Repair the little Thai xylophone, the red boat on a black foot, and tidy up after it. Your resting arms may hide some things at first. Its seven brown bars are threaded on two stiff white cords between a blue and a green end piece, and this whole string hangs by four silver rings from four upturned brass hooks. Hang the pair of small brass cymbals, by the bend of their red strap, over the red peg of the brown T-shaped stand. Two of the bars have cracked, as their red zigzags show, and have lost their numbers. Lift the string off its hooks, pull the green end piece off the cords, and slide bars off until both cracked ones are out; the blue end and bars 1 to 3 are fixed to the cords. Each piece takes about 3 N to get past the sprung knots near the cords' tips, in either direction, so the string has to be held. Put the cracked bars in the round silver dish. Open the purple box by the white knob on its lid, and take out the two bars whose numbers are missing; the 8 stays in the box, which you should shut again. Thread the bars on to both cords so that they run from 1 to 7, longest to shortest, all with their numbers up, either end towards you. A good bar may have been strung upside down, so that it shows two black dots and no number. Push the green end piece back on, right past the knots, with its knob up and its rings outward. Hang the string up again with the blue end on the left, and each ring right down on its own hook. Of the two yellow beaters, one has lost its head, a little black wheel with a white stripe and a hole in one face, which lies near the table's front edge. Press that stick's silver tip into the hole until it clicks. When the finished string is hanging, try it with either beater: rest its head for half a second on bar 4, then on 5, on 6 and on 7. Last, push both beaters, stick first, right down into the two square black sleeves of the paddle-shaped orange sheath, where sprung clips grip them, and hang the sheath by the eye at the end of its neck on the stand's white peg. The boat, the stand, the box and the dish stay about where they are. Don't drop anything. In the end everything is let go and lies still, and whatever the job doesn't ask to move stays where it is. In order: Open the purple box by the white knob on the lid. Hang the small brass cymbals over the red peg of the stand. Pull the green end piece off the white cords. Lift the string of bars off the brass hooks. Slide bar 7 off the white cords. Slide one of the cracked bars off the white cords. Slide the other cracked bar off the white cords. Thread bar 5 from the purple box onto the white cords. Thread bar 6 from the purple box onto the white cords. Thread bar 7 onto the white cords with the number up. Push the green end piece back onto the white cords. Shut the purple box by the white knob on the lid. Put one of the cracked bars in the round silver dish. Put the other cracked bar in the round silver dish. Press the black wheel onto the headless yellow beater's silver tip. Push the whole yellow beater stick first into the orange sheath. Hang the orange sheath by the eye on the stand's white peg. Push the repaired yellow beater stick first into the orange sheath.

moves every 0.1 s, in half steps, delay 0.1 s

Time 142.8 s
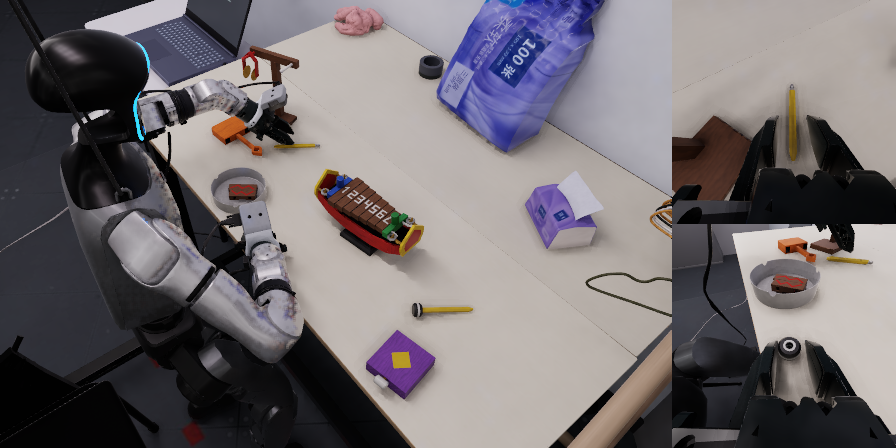C550 R462714428477547585596497528027e481672346 L479710496575566503505498400032e410671464

R516432495498500501490 L508528497
R536388495502502496490 L505516496
R549370495503504490490 L504510495
R568378491506512458490 L502506493500504500468
R579390488511520432490 L502504493500504500468
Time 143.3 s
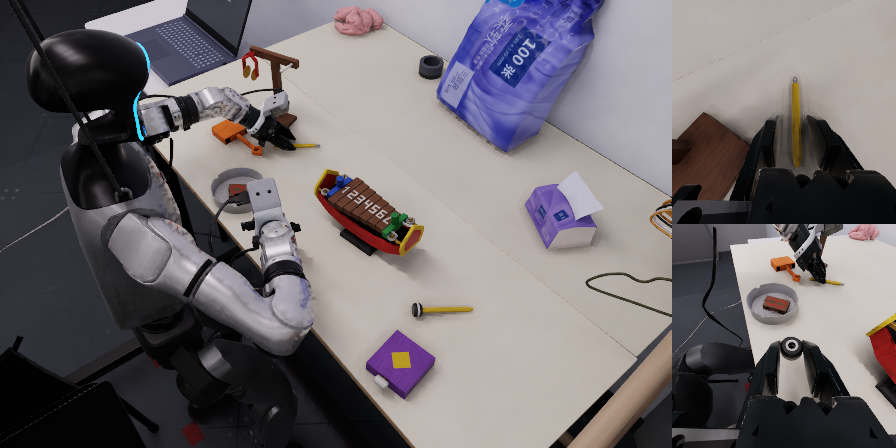C550 R471696426482549585596490526024e486662343 L479714496575566503505499400024e411672463

R582414488514526412490e500456480 L505470474490508497483
R583428490516528402490 L506436455484510495492
R581440491519528396490 L507408420468516487492
R584446489521528392490 L508402391454520482492
R577456489522524393490 L508410368444524479492
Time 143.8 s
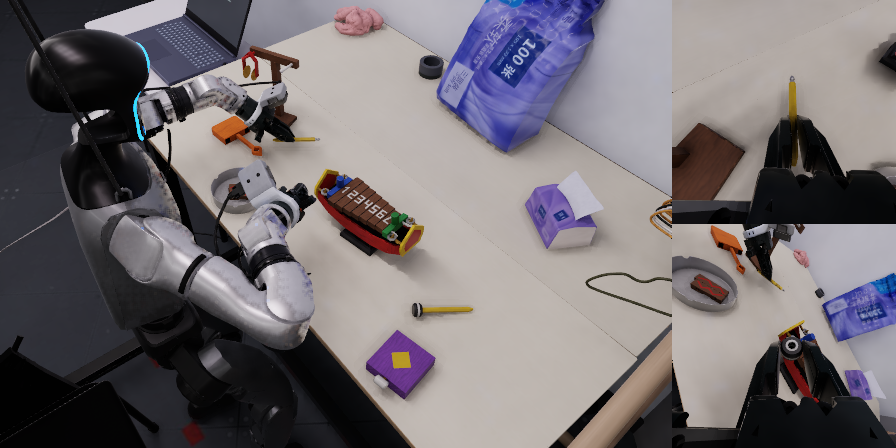C550 R487680424529536589571430505024e487653340 L480704488577563491498488401008e408671464

R571458491524522392490 L508416358440526477492
R564464489524520392490 L508430351439526476492
R562468486522520390490 L508438348438526474492
R553470487522518390490 L511446349438526474492
R544472489524514389490 L512450350439528476492
